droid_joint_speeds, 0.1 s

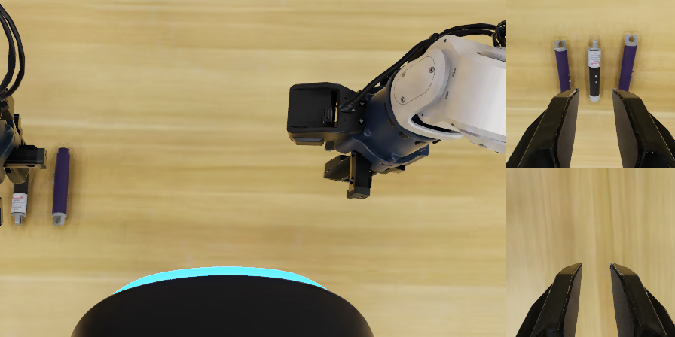R joints -84 -64 92 -22 66 45 29, 239 -69 102, 1 37 -93, 100 -7 -1, 19. L joints -54 65 -62 4 23 -61 -73, 233 196 74, -3 0 -100, -1 100 0, 23. Camera 0 1 842, 30 -1 -95, 1 -100 1

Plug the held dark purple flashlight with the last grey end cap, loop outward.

[0.00, 0.00, 0.00, 0.00, 0.00, 0.00, 0.00, 0.77, -0.02, -0.01, -0.01, 0.03, -0.02, -0.01, -0.02, 0.71]
